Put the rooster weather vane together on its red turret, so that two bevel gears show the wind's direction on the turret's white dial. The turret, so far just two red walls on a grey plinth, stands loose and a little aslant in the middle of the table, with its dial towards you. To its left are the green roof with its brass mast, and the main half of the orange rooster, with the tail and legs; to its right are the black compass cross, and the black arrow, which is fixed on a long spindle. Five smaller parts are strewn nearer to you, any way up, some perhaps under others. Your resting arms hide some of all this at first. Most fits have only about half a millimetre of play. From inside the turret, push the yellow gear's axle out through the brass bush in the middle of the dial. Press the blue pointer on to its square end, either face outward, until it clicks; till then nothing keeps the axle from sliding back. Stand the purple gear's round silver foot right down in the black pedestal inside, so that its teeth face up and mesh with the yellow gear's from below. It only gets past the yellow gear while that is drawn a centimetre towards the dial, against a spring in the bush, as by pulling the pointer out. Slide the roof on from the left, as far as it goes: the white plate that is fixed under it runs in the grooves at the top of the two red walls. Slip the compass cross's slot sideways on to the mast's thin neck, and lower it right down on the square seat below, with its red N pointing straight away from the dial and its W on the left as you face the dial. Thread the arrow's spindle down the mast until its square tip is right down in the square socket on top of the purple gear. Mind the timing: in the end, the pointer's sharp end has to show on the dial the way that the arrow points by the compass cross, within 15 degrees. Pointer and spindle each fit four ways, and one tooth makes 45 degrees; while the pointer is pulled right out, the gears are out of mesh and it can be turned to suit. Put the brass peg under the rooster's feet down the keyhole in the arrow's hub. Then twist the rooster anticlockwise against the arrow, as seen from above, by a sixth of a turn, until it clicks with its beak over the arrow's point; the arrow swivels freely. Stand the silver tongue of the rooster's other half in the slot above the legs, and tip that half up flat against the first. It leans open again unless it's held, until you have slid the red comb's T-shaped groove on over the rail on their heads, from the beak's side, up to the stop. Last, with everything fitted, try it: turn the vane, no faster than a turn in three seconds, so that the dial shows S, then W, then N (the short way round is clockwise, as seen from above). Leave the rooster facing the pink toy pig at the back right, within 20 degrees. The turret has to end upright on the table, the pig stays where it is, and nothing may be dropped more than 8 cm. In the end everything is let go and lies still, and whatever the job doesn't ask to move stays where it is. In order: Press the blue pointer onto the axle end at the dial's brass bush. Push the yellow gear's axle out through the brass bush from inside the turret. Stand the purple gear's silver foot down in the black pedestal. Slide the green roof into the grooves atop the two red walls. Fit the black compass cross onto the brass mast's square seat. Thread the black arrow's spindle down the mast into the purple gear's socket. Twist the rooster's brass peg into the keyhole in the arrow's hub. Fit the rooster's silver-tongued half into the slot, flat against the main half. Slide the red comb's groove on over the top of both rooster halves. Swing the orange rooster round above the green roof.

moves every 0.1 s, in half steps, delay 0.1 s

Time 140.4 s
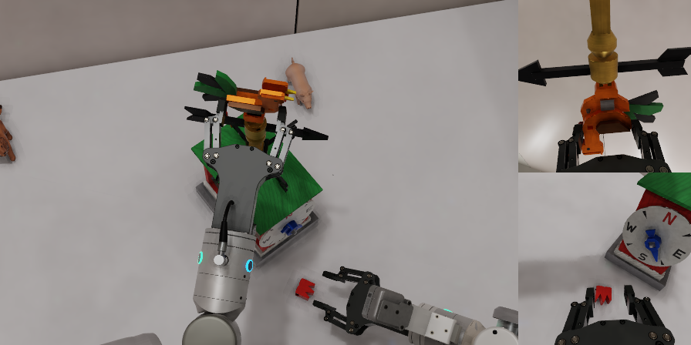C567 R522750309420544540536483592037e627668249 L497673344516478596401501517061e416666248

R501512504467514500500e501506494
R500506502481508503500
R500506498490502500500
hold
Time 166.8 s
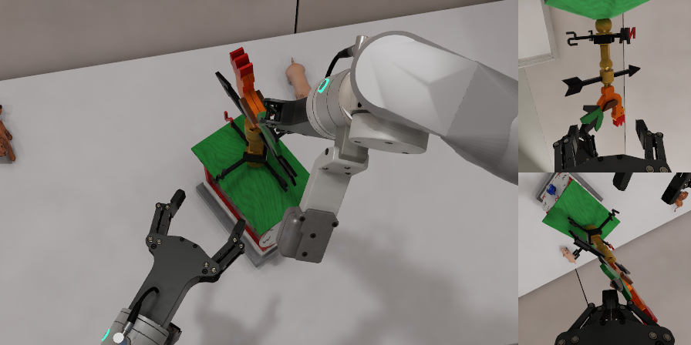C567 R503671334471589536406467505000e591602273 L485686318545504589411500545072e392655218

R460498487
R461500493
R464502500e473508514
R465502504e471510513
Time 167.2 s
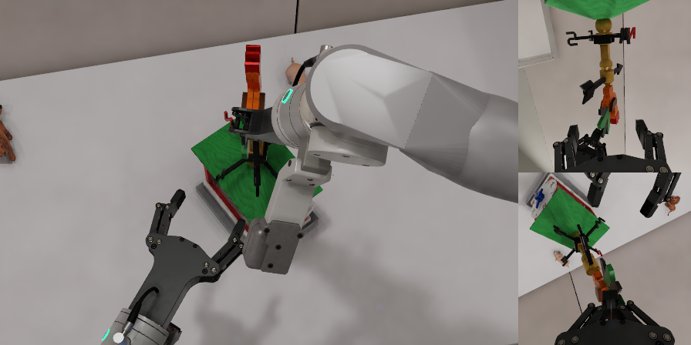C567 R495671333471589536406467505000e586602274 L485686318545504589411500545072e392655218

R471500505
R479500506
R491500505
hold
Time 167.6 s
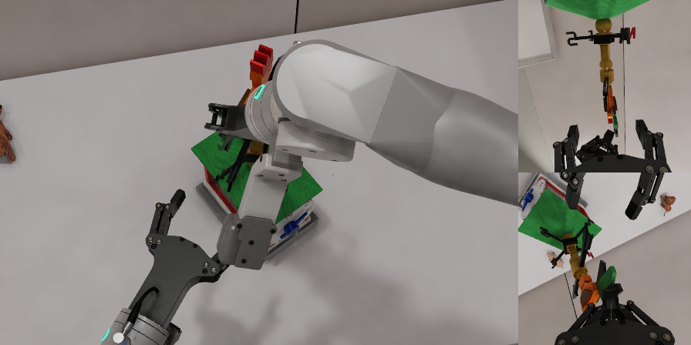C567 R492670334471589536406467505000e583602276 L485686318545504589411500545072e392655218

hold
hold
R497492491
R493482483
R484476489
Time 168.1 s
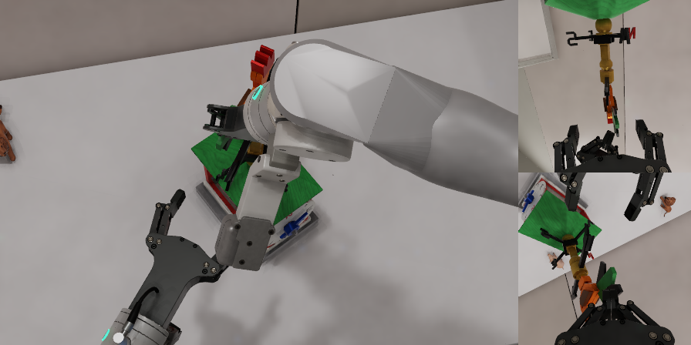C567 R491669332471589536406467505000e581602276 L485686318545504589411500545072e392655218

R476478500
R467486527
R459494548502500500500
R466508553
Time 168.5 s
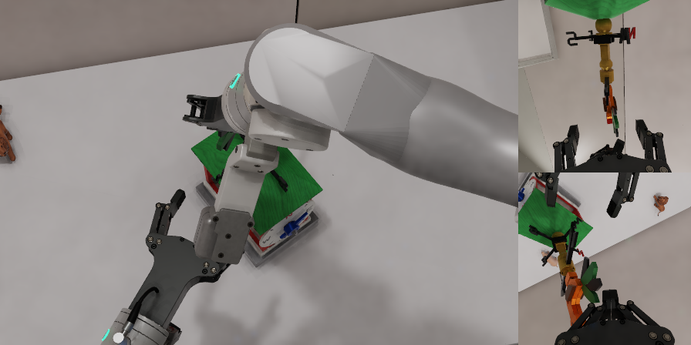C567 R485666337471589536406467504000e576602276 L485686318545504589411500545072e392655218

R475514550
R495522538
R510526524
R514518502
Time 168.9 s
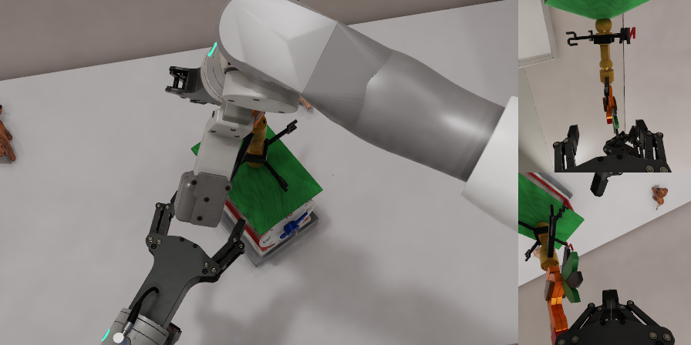C567 R483670344471589536406467504000e570605278 L485686318545504589411500545072e392655218

R512506488
R507500481
R507498481
R507498481
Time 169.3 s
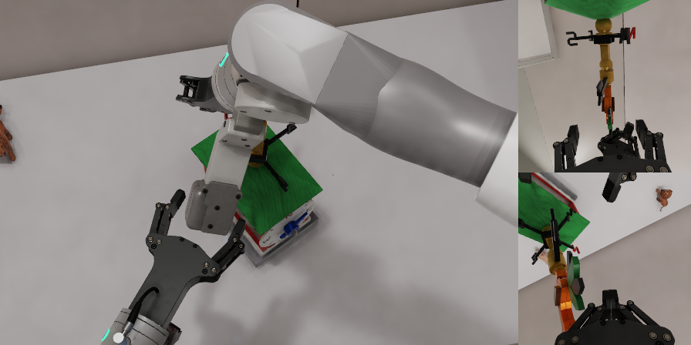C567 R485671341471589536406467505000e573605278 L485686318545504589411500545072e392655218

R507498481
R501494494
R493490507
R500468500
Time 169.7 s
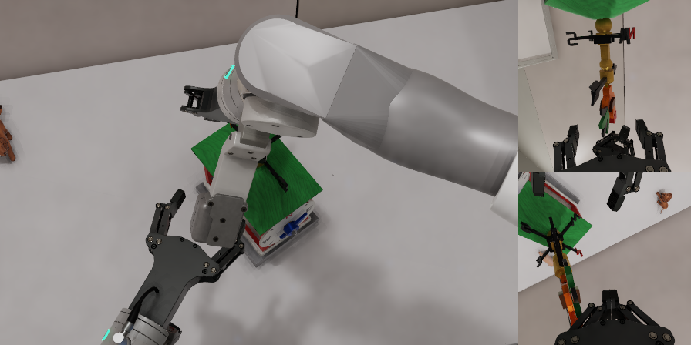C567 R485670340471589536406467505000e575604277 L485686318545504589411500545072e392655218

R510450488
R523436476502500502540
R529438464502500502540
R541456452502500500540
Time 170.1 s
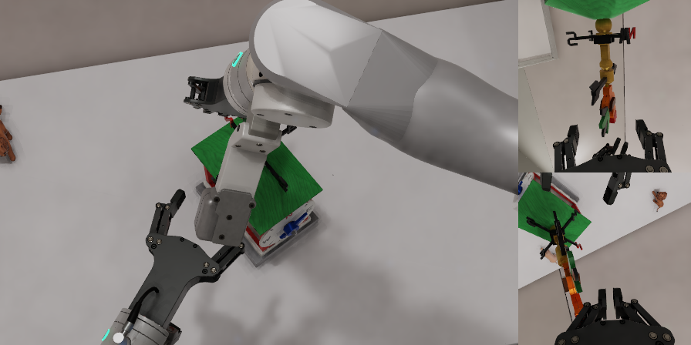C567 R489660335471589536406467505029e580600274 L485686318545504589411500545072e392655218

R549472444502500500521
R539486454502500500508e546472468
R524490470e525474472
R514494488
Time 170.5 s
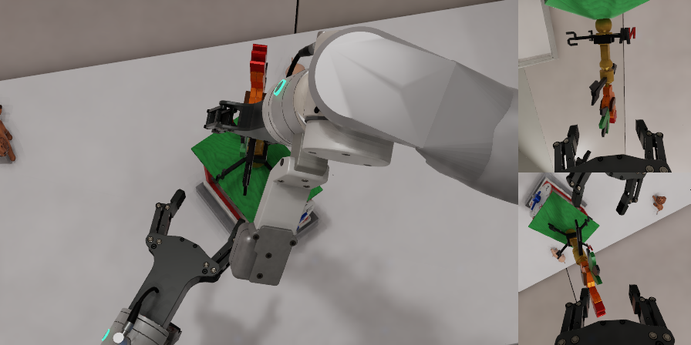C567 R496656326470588536406467505049e588596270 L485686318545504589411500545072e392655218

R506496499
hold
hold
hold
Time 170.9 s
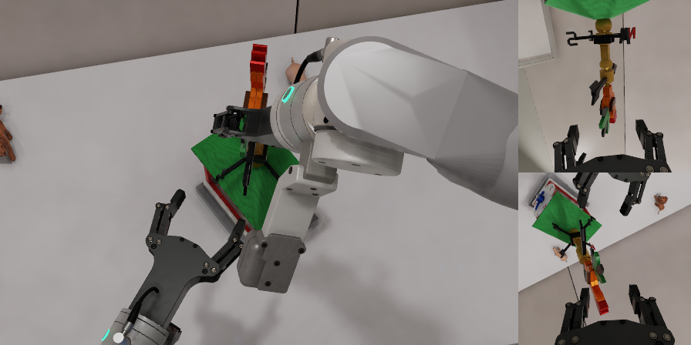C567 R497656326471588537406467505049e589594268 L485686318545504589411500545072e392655218

hold
hold
hold
hold
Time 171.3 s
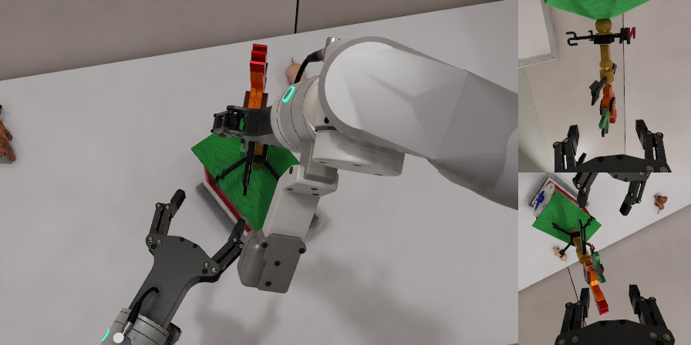C567 R497656326470588537406467505049e589594268 L485686318545504589411500545072e392655218

hold
hold
hold
hold
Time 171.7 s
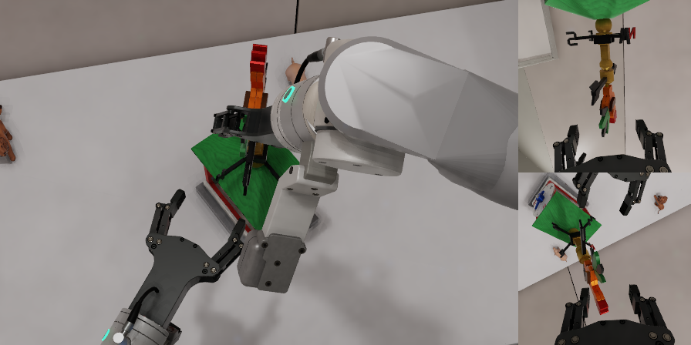C567 R497656326470588537406466505049e589594268 L485686318545504589411500545072e392655218

hold
hold
hold
hold
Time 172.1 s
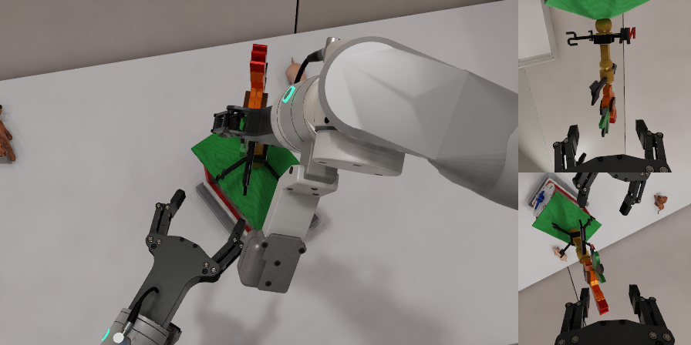C567 R497656326470588537406466505049e589594268 L485686318545504589411500545072e392655218

done
